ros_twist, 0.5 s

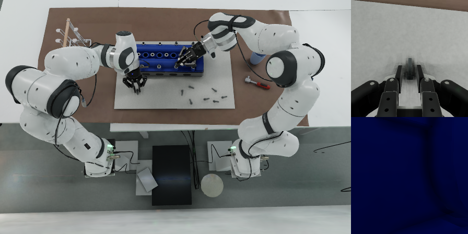R 435 -31 117, -42 83 -35, -89 -45 1, 12. L 320 201 27, -39 -3 -92, -11 99 1, 24. Camera -181 -22 1149, 29 0 -96, 0 -100 0

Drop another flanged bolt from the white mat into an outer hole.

right_twist: {linear: {x: -0.002, y: -0.001, z: 0.001}, angular: {x: 0.00, y: 0.00, z: 0.00}}
right_gripper: {position: 0.000}
left_twist: {linear: {x: 0.002, y: -0.001, z: 0.000}, angular: {x: 0.00, y: 0.00, z: 0.00}}
left_gripper: {position: 0.025}
